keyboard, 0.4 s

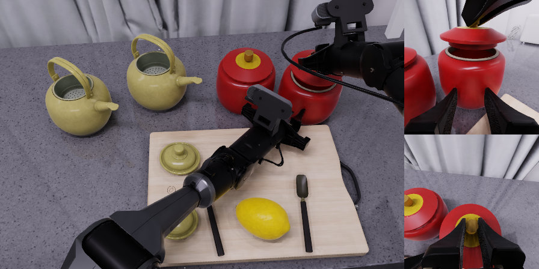R 231 488 551, -15 64 76, 98 0 20, 18. L 185 585 500, 62 19 76, 77 0 -63, 39. Camera 641, 0 80 60, 100 0 0

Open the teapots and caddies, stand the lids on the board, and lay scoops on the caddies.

R> d1 r6 x8
